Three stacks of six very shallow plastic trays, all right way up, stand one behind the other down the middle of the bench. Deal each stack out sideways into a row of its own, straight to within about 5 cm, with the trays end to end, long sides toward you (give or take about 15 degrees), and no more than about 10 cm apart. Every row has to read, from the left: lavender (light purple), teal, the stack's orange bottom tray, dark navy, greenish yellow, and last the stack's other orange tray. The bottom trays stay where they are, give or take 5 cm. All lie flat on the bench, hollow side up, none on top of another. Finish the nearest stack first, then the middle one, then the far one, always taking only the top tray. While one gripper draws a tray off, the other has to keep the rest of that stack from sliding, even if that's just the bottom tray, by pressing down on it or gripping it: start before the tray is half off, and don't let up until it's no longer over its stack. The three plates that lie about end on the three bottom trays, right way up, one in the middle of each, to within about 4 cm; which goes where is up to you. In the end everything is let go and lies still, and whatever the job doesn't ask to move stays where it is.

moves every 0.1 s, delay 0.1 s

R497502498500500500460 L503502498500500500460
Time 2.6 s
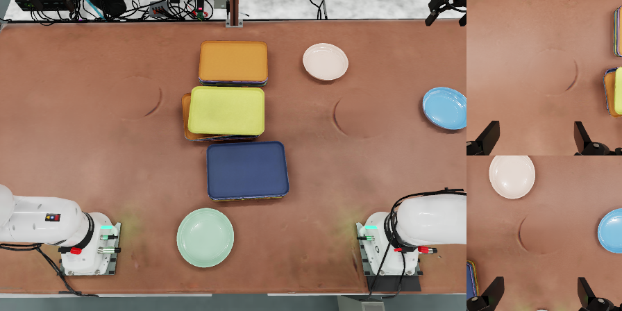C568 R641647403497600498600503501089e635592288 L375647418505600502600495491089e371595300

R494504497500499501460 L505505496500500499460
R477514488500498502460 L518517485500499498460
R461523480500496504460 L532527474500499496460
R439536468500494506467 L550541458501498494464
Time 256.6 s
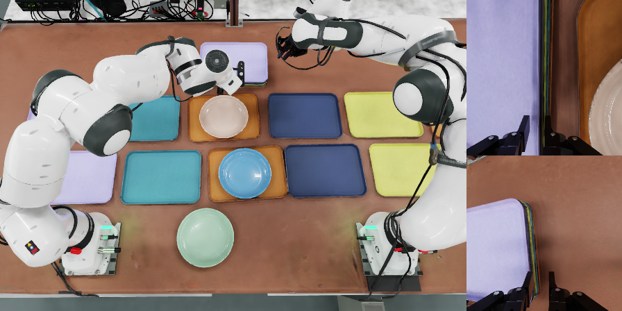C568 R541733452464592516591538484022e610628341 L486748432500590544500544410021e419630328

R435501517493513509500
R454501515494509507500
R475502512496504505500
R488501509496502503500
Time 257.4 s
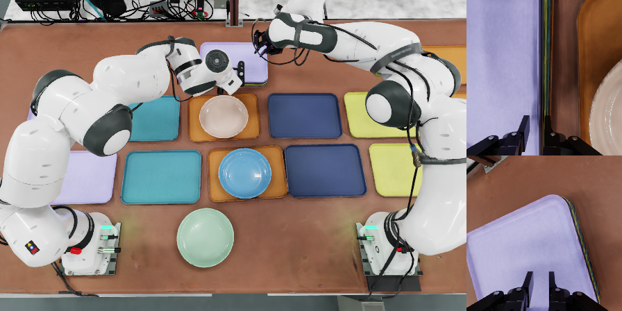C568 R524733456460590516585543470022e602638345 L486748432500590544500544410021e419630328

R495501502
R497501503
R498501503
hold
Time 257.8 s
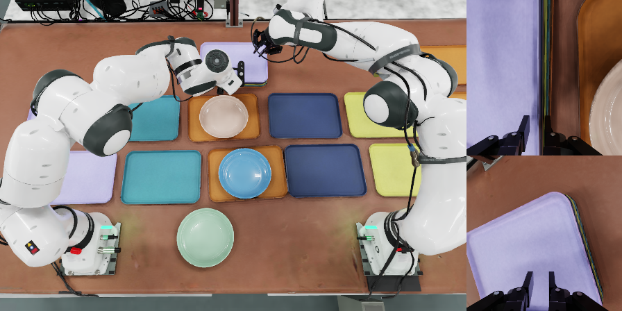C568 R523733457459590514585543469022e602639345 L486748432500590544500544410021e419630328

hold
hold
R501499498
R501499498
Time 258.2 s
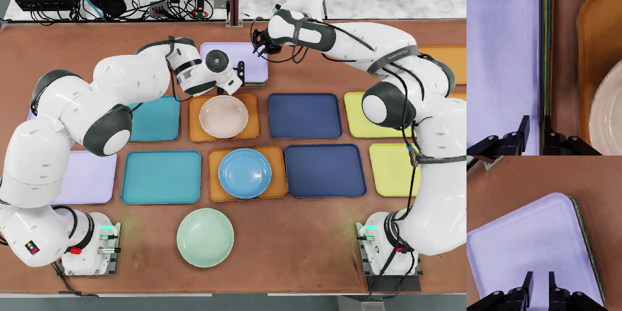C568 R523733457459590514585543470022e601640346 L486748432500590544500544410021e419630328

R501499498
R502499498
R502499498
R501499498
R501499498
R501499498
R501499498
R501499498
R501499498
R501499498
R501499498
R501499498
R501499498
R501500498 L501501500500500500478
L501501500500500500478
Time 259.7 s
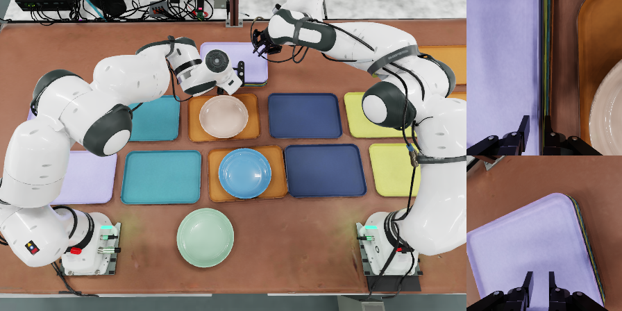C568 R523733457459590514585543470022e602640346 L486748432500590544500544410021e419630328

L501501500500500500479
L500500500500500500493
L500500501500500500495
hold
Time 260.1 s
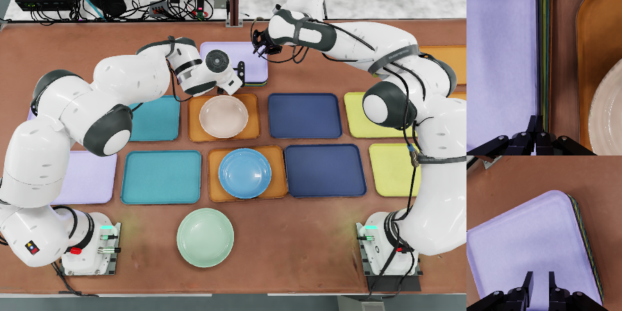C568 R523733457459590514585543470022e602639345 L486748432500590544500544410004e419630328

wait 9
L500497500
L500494500
L500485500
L500476500
L500474500
L498473498
L489477496
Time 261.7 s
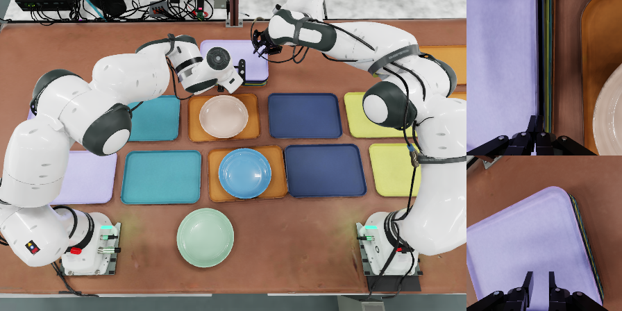C568 R523733457459590514585543470022e602639345 L486745434500590544500544410004e418630328

L480482493
L462487489
L447490485499499500496
R500503501 L441490483
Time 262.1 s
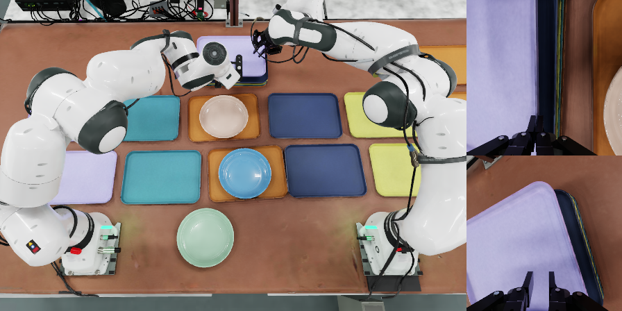C568 R523733457459590514585543470022e602639345 L480744436499590544501544410004e415627328

R500507501 L440488482
R500518501 L454487482
R499529501 L468486481500501498496
R499539501 L483487482
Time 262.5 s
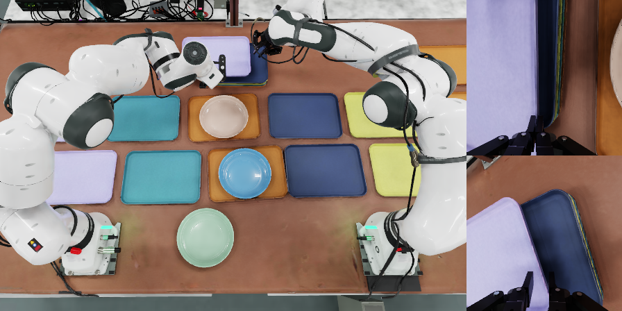C568 R523735456459590514585543470022e602640346 L467744436498590544502544410004e411623328

R498545502 L491488483
R496540502 L495488485
R494532503 L496489487
R493520503 L496489487
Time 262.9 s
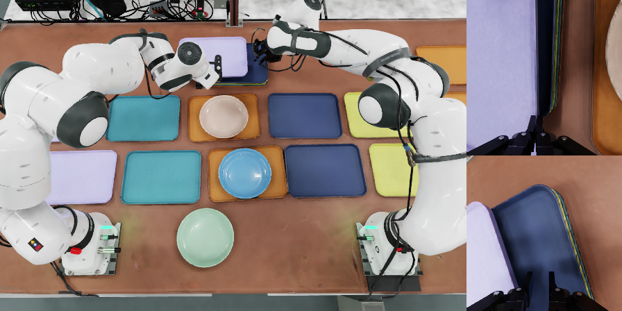C568 R525747456460591514585542469022e601644347 L464744435498590543502543410004e409620327

R492510504 L496489488
R492505504 L495490487
R491504505 L493494488
R492505505 L494499491
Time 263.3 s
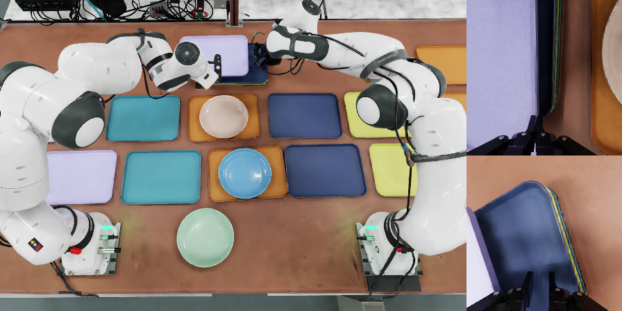C568 R525749456460591514585542469022e601646348 L465741433500590544501544410004e408619325

R492506505 L496503494
R492507505 L498505498
R492508505 L500504502
R492508505 L502503503
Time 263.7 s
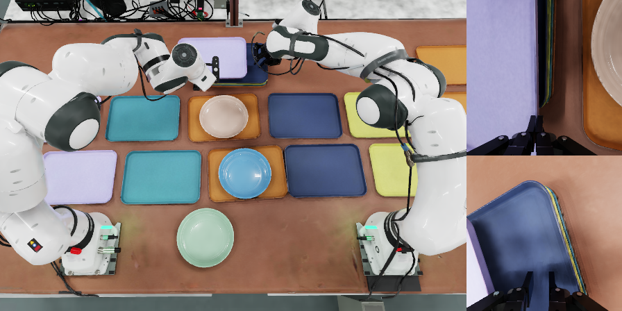C568 R525749456460591513585542469022e601646348 L463740430500590544501544410004e407617323

R492508505 L502502504
R491508505 L503502504
R491508505 L503502504
R491507505 L503502504
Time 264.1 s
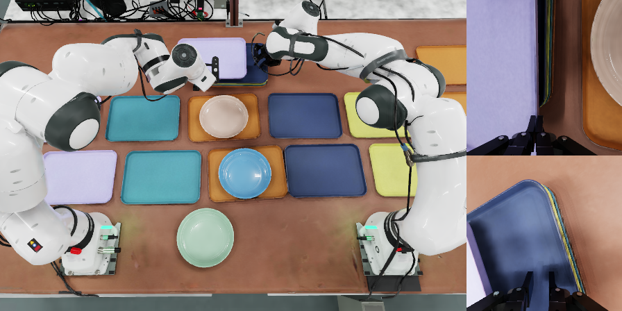C568 R525750455460591513585542469022e601646348 L463740430500590544501544410004e407617323

R491507505 L502502504
R492506506 L502502504
R492505506 L502502504
R492505506 L502502503
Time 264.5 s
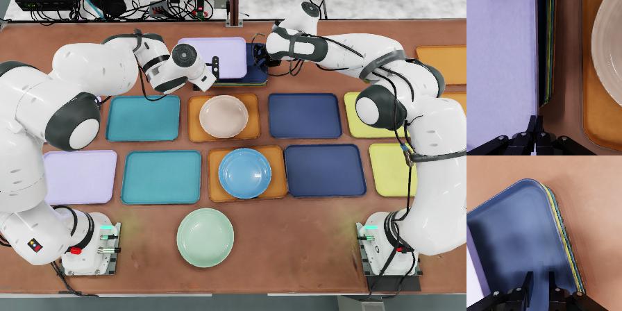C568 R525751455460591513585542469022e600646348 L463740431500590544501544410004e407617324

R492505506 L501502503
R492505505
R494505504
R497505502
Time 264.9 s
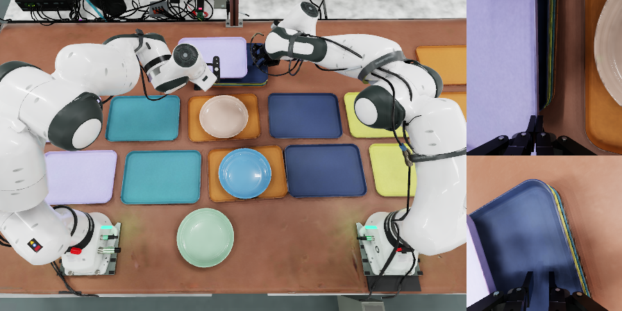C568 R523751457459590514585543470022e600648348 L464741432500590544501544410004e408618324

R500505500
R501505499
R502505498
R502505498
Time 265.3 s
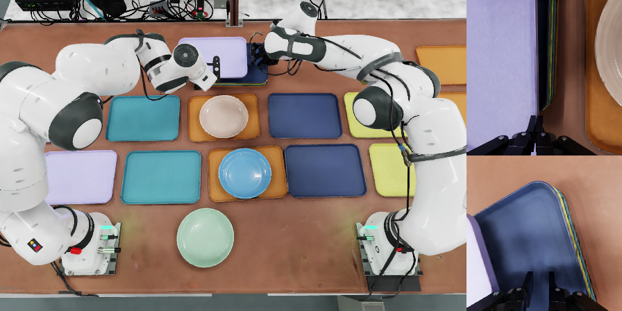C568 R522751457459590515585544470022e600649349 L464741432500590544501544410004e408618324

R502505497
R502505497
R502505497
R502505497
R502505497
R502505497
R502505497
R502505497
R502505497
R502505497
R502505497
R502505497
R502505497
R502505497
R502506497
R502506497
R502507497
R502508497
R502508497
R502509497
R502510497
R503510497
R503510497
R503510497
R503510497
R503510497
R503510497
R503510497
R503510497
R503510497
R503510497
R503510497
R503510497
R503510496 L496499499
R503510496 L493500499
R503510496 L474500500
R503510496 L456500500
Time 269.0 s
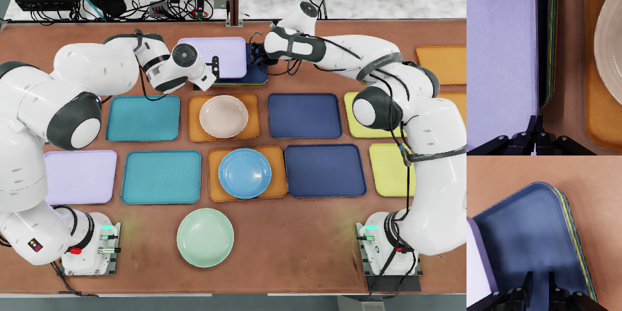C568 R522751458458590515585544470022e600649349 L462741431500590544502544410004e407617324

R503510496 L432499501
R503510496 L415498501
R503510496 L404497500
R503510496 L401496497
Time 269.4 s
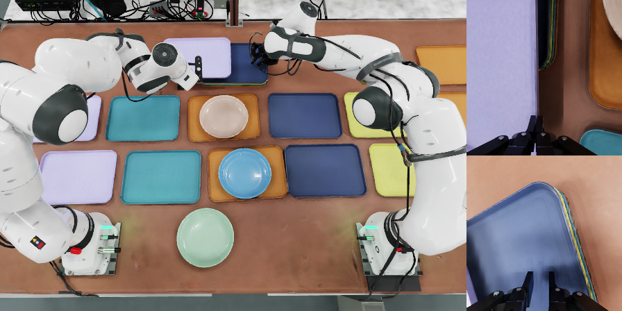C568 R522751458458590515585544470022e600649349 L439742432498590543502543410004e398613324

R503510496 L403495496
R503510496 L405495496
R503510496 L407495497
R503510496 L407495498
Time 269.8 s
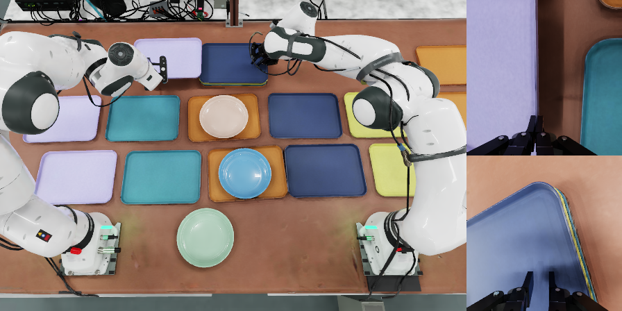C568 R522751458458590515585544470022e600649349 L408742432498590543502543410004e385608324

R503510496 L408496499
R503510496 L409496500
R503509496 L409495501
R503507496 L408495502
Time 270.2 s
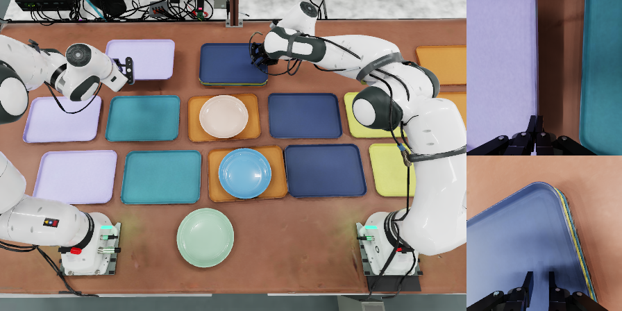C568 R522751458458590515585544470022e600649349 L378742431498591542500542409004e370606323

R503495496 L408497503
R503483496 L408500504502499498496
R503471496 L409511505502498497496
R503459496 L411524507502498497496
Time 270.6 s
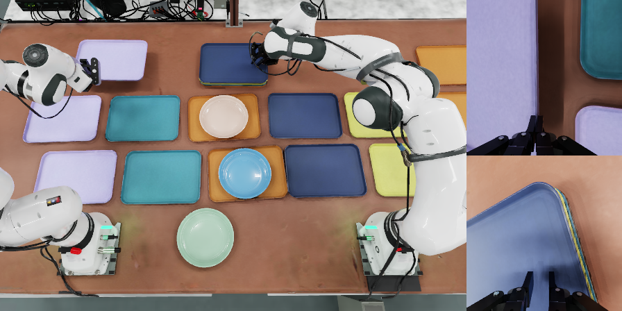C568 R522750458458589515584545470022e600649349 L347740429497590543499543410004e353607320

R506461493499499499500 L424535510501498496496
R509468489498498498500 L435542516502499496496
R524482477497490498500 L460536521503499495496
R538495467497483497500 L478529523503499495496
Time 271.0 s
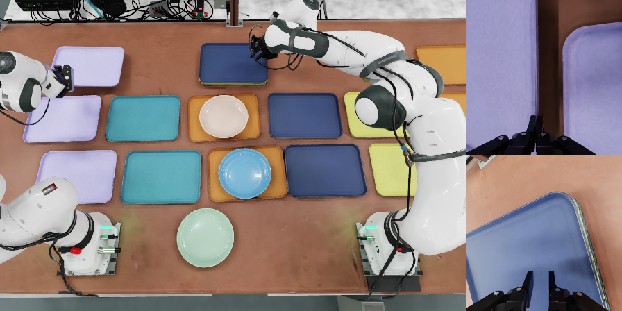C568 R521743460457589516584546473022e601646348 L326747426496591541500541409004e341610319

R551501457497477498500 L493521523504499496496
R558501451496474498500 L499516521504500497496
R546497455496479498500 L500513518504500498496
R532493461496485498500 L498513516503499498496
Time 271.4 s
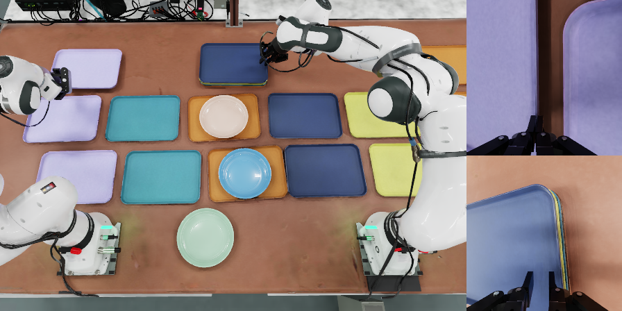C568 R532746454455589507589545491022e607642349 L323752428499591541501541409004e336615322

R514496468497492498500 L497513515503499499496
R503500472497495498500 L495512514503499499496
R498505476497497498500 L495511514503499499514
R497508481498498498500 L495510514503499498513
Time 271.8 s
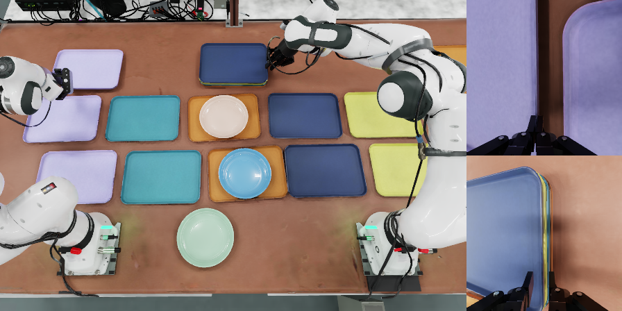C568 R536748449455589502589546499022e611640349 L324753428499591541500541409004e336616323

R499507486 L495510514503499498513
R499507489 L495511513503499498500
R500504491 L496512510
R501500493 L497512506
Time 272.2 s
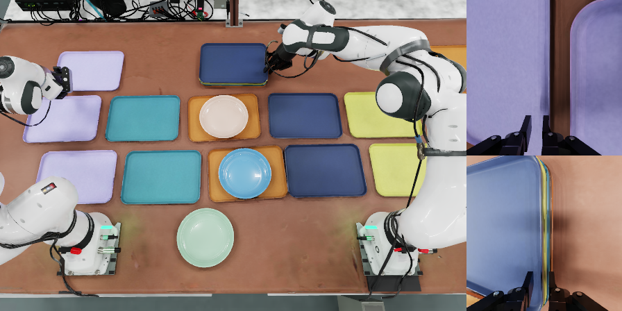C568 R535752447455589500589545499022e610641350 L323754431499590544501544410017e335617324

R502497494 L499505502
R502496494 L500498497
R502496494 L501485489
R502496494 L502474483
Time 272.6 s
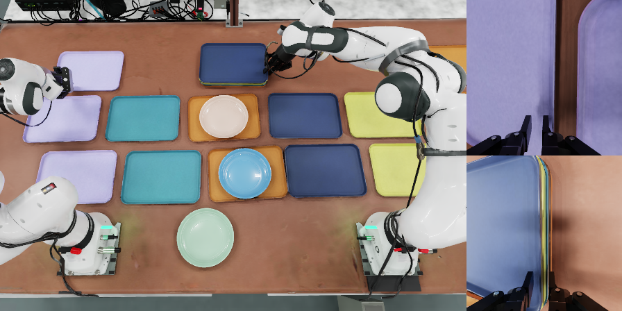C568 R535752447455589500589545499022e610641350 L322755432500589545501545411017e333619325

R502496494 L505471481498498500504
R503496494 L509472478496497500500
R504496494 L528477480492492498500
R505496495 L548481486489487495500
